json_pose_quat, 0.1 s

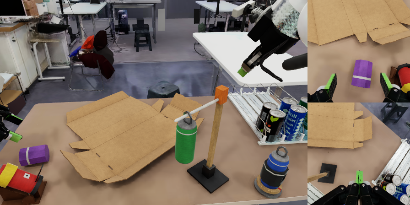R 401 -247 321, 50 20 -84, 61 -77 19, 0. L 427 429 131, 25 -60 -76, -93 -37 -2, 84. Camera -149 53 564, 85 -7 -52, -8 -100 0
{"right": {"position": [0.401, -0.247, 0.321], "rotation": [0.003, -0.898, -0.339, -0.281], "gripper": 0.000}, "left": {"position": [0.427, 0.429, 0.131], "rotation": [0.188, 0.774, -0.531, 0.289], "gripper": 0.084}}

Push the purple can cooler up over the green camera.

{"right": {"position": [0.389, -0.244, 0.330], "rotation": [0.010, -0.902, -0.332, -0.276]}, "left": {"position": [0.424, 0.444, 0.126], "rotation": [0.201, 0.756, -0.552, 0.288]}}
